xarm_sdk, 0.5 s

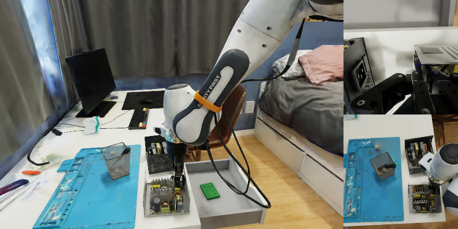R 509 205 36, 0 1 -100, -93 36 0, 4. Camera -1 456 535, 83 -38 -40, -43 -90 -2
arm.set_servo_cartesian([509.0, 205.1, 35.5, -179.9, 0.4, -111.4])
arm.set_gripper_position(41)

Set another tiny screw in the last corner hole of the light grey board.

arm.set_servo_cartesian([509.2, 206.0, 36.0, -180.3, 0.3, -111.4])
arm.set_gripper_position(4)
